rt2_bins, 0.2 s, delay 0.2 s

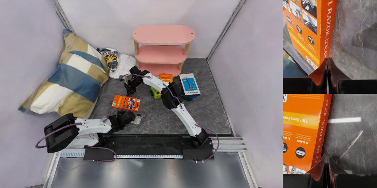R 359 152 25, -24 75 -61, 94 2 -34, 0. L 212 176 37, 72 -9 -69, -69 4 -72, 0. Camera -113 17 855, 50 3 -87, 1 -100 -3

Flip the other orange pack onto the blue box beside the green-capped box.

0 128 129 128 130 125 128 255 129 128 126 128 128 128 255
